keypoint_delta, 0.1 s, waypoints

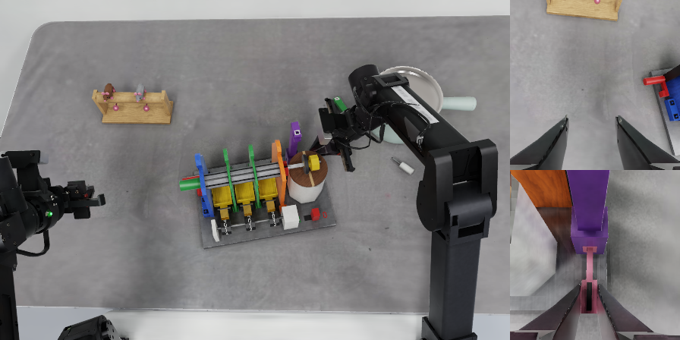R 112 823 418, -58 81 -10, -16 0 99, 12. L -325 652 259, 10 80 59, 99 -12 0, 33. Camera 866, -3 91 41, 100 3 0

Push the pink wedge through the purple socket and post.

R508510501483487501484487492 L500500500503499500495500500
